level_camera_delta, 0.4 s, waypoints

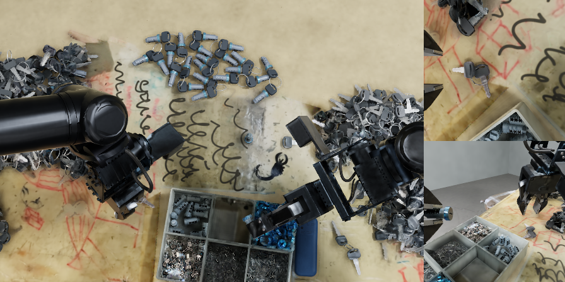R 79 901 98, -78 52 -35, 45 85 27, 12. L -182 1004 153, -20 96 -17, 66 0 -75, 35. Camera 1073, 0 96 27, 100 0 0

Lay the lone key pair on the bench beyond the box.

R501499502501500500488 L512521511500499500501
